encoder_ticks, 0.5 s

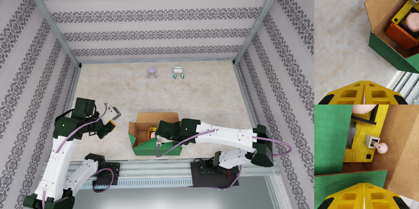R joints 72 78 64 -64 24 -34, 143 -78 157, 44 5 -90, 87 22 44, 0. L joints -10 47 61 -75 22 34, 157 210 230, 34 -44 -83, -79 -62 1, 0. Camera -151 2 956, 49 0 -87, -2 -100 -1
2862,2934,2771,1319,2318,1663,0,1940,2587,2739,1189,2295,2438,0

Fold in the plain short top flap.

2762,2929,2870,1211,2225,1586,0,1940,2587,2739,1190,2295,2438,0
